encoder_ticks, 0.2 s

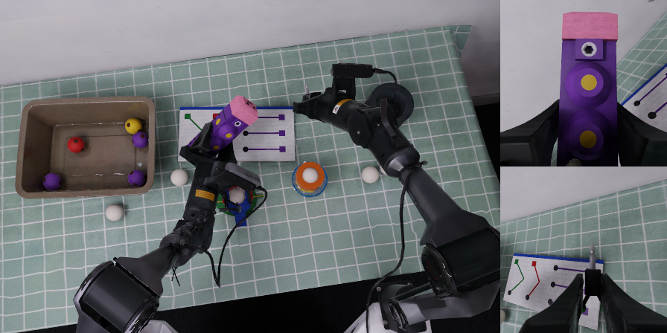R joints 13 100 -69 16 27 7, 444 -171 153, 54 26 -80, -1 -95 -31, 15. L joints -43 112 -42 -29 -59 52, 400 37 144, 93 -32 -16, -34 -66 -67, 49. Camera 123 6 1002, 22 -3 -97, -14 -99 0
2197,3189,1259,2228,2354,2122,15,1553,3318,1566,1718,1381,2644,49

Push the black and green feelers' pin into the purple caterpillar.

2206,3114,1309,2289,2401,2156,0,1553,3318,1566,1718,1381,2644,38
